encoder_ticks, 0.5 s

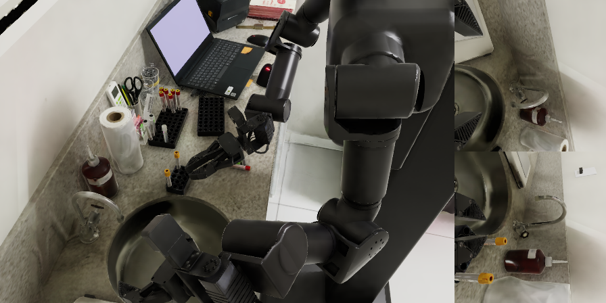R joints -33 -33 96 -93 -40 -21 -36, 374 78 77, 75 61 -25, 62 -78 -5, 23. L joints 3 8 47 -130 -31 47 -91, 376 442 241, 76 -31 -58, -38 -92 -1, 103. Camera 145 741 932, 12 -66 -74, -98 -18 0
1674,1673,3142,995,1598,1808,1635,23,2085,2139,2582,567,1693,2585,1007,103

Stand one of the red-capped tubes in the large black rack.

1649,1585,3165,1070,1739,1664,1815,18,2085,2139,2582,567,1693,2585,1007,103
